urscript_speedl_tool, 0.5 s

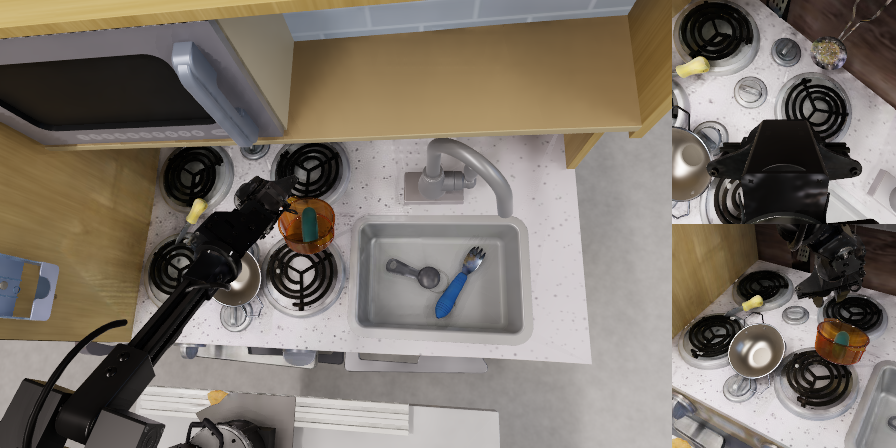R -205 603 213, -17 87 47, 81 -15 56, 24. Camera 767, -18 95 26, 98 18 0

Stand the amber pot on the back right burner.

speedl(in_tool([-0.037, -0.033, -0.020, 0.25, -0.40, 0.21]), a=5)
rq_move(132)
